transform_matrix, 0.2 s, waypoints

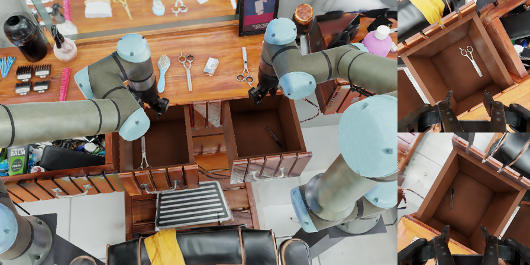R 359 -275 286, -1 0 -100, -50 86 1, 55. L 355 88 285, 0 0 -100, 50 87 0, 56. Camera -260 -21 1334, 45 -3 -89, -11 -99 -2
right matrix: -0.863 -0.505 -0.006 0.359 -0.505 0.863 0.003 -0.275 0.004 0.006 -1.000 0.286; gripper: 0.055
left matrix: -0.868 0.496 0.000 0.355 0.496 0.868 -0.003 0.088 -0.002 -0.002 -1.000 0.285; gripper: 0.056

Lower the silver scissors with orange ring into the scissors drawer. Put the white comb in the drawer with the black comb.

right matrix: -0.877 -0.480 -0.007 0.372 -0.480 0.877 0.003 -0.280 0.005 0.006 -1.000 0.285
left matrix: -0.883 0.469 0.001 0.367 0.469 0.883 -0.002 0.080 -0.002 -0.002 -1.000 0.285; gripper: 0.032
